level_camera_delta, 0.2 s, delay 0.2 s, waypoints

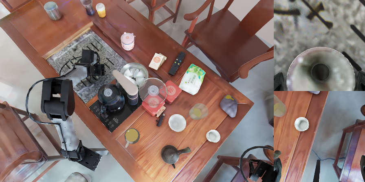R 428 583 -67, 19 89 42, 90 2 -44, 98. L -259 902 460, -2 90 43, 100 1 2, 89. Camera 896, 0 94 34, 100 0 0

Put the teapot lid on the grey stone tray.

L501471493501500500502
